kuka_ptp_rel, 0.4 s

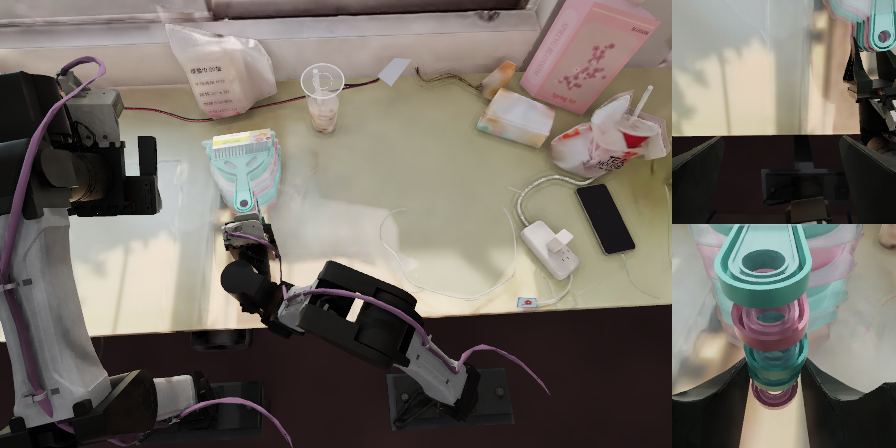R joints 62 126 57 59 55 7, 345 137 52, 99 12 -10, 12 -99 2, 37. L joints 10 86 111 -86 5 11, 280 275 305, 49 1 -87, -2 -100 -3, 87. Camera -6 -15 873, 38 -2 -92, -5 -100 0

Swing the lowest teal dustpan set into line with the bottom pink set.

R: PTP_REL {A1 -0.05, A2 -0.36, A3 0.03, A4 -0.92, A5 -0.08, A6 0.30}
R: GRIP(68.2)
